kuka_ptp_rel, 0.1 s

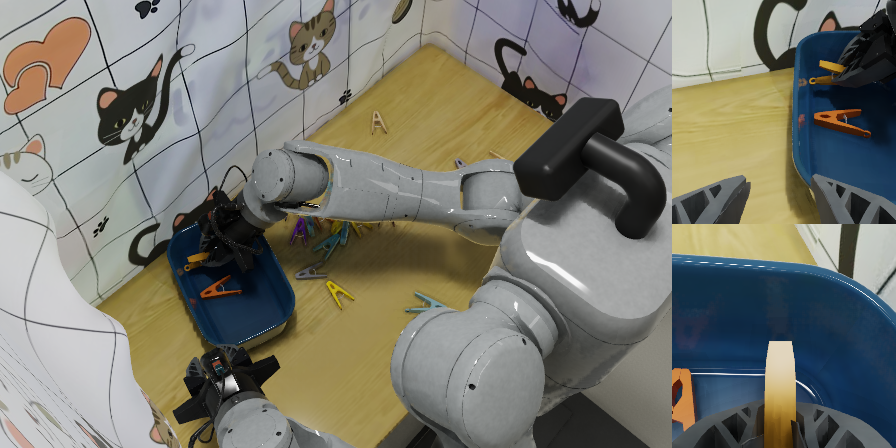R joints -57 -104 53 -67 -30 48 44, 488 205 40, 35 54 -77, 91 -39 15, 11. L joints 127 -80 -135 -137 -5 43 -53, 308 334 140, 79 -21 -57, -26 -97 0, 30. Camera -70 456 1102, 36 -36 -86, -71 -70 0

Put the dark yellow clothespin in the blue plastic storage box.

R: PTP_REL {A1 -0.12, A2 -0.08, A3 0.05, A4 0.40, A5 -0.01, A6 -0.18, A7 -0.12}
R: GRIP(0.0)
L: GRIP(29.6)
